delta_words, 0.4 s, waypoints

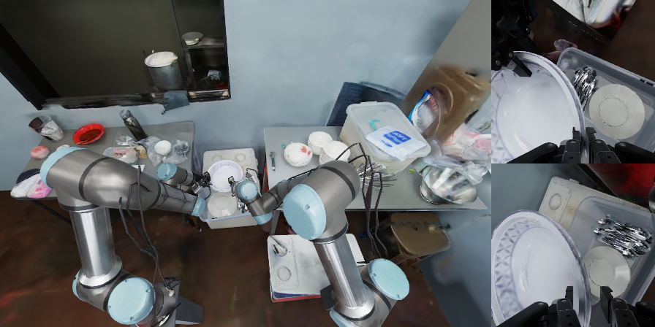R -77 964 598, -26 81 52, 50 58 -64, 34. L -212 958 619, 43 84 32, -68 54 -50, 9. Camera 971, -1 78 62, 100 1 0

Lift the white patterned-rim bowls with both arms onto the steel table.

R up 1 near 1 close 34 L right 0 close 9
